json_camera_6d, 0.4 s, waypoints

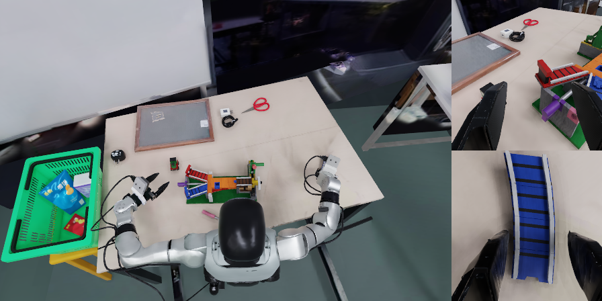R 441 99 1165, 35 -9 93, 87 40 -29, 52. L -244 111 1011, 65 -56 52, 75 55 -36, 53. Camera 1095, -2 -51 -86
{"right": {"position": [0.441, 0.099, 1.165], "rotation": [0.350, -0.911, -0.219, 0.867, 0.404, -0.292], "gripper": 0.052}, "left": {"position": [-0.244, 0.111, 1.011], "rotation": [0.087, -0.620, -0.780, 0.754, 0.552, -0.355], "gripper": 0.053}}

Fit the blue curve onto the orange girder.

{"right": {"position": [0.441, 0.100, 1.172], "rotation": [0.346, -0.914, -0.214, 0.869, 0.398, -0.293], "gripper": 0.052}, "left": {"position": [-0.244, 0.111, 1.011], "rotation": [0.087, -0.619, -0.780, 0.754, 0.553, -0.354], "gripper": 0.053}}
